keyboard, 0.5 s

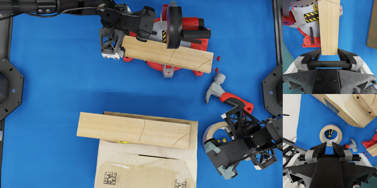R 259 682 35, 1 100 -1, -50 1 87, 20. L -46 706 317, 25 97 -6, -21 -1 -98, 61. Camera 784, 1 97 23, 100 -1 0

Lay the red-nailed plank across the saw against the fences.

R> x1 L> d3 f5 w15 x16
